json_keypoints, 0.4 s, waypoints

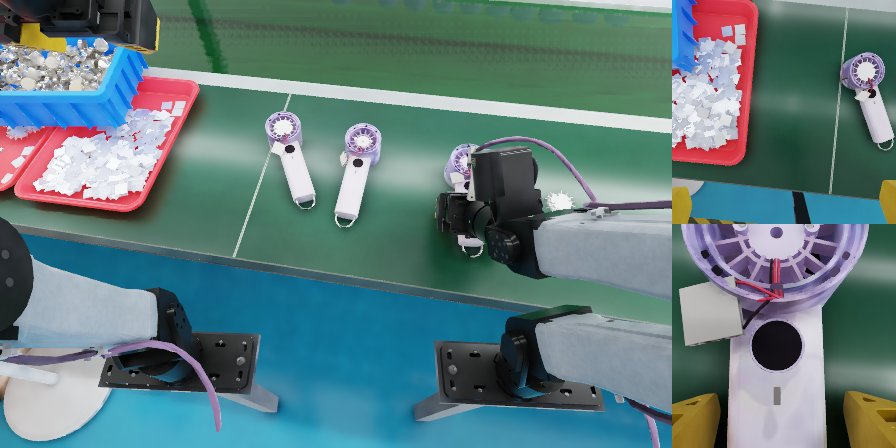R 260 -200 16, 67 -5 -74, -3 -100 4, 60. L 278 277 305, 45 1 -89, 0 -100 -1, 89. Camera -90 -3 549, 51 4 -86, 4 -100 -2
{"right": {"points": [179.8, -194.4, 104.9, 261.4, -160.2, 14.5, 259.2, -240.0, 17.7]}, "left": {"points": [224.0, 276.0, 412.0, 278.1, 222.3, 304.4, 277.9, 331.8, 305.3]}}

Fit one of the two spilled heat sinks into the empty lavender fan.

{"right": {"points": [192.2, -216.1, 171.3, 262.5, -173.9, 74.9, 265.4, -254.1, 75.3]}, "left": {"points": [224.0, 276.0, 411.9, 278.1, 222.1, 304.3, 277.9, 331.8, 305.2]}}
